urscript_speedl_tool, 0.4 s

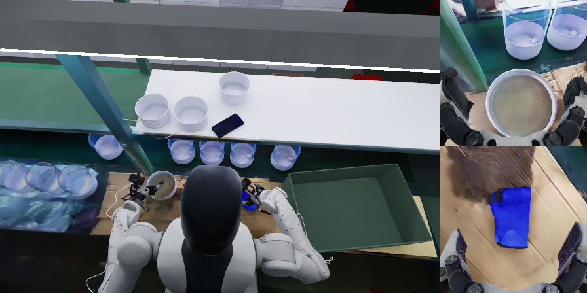R 162 1287 417, -39 84 38, 66 -3 75, 120. L -359 1190 477, 31 25 92, 95 -1 -32, 120. Camera 1404, 0 87 49, 100 0 0

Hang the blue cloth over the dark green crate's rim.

speedl(in_tool([-0.010, -0.021, 0.011, 0.07, -0.04, -0.08]), a=5) # right
rq_move(0) # right
speedl(in_tool([0.000, 0.000, 0.000, 0.00, 0.00, 0.00]), a=5) # left
rq_move(0) # left
